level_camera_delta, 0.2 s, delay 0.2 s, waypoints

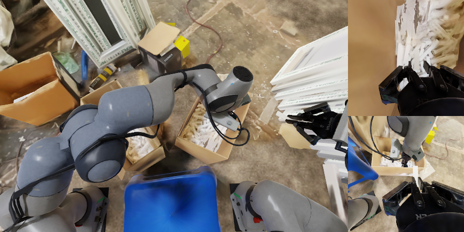R 393 538 163, -48 78 40, 47 -16 87, 14. L 217 802 239, -1 99 -16, -88 7 47, 41. Camera 908, 0 95 31, 100 0 0

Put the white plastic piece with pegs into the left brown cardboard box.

R500501500500500500486 L499519501500500499499
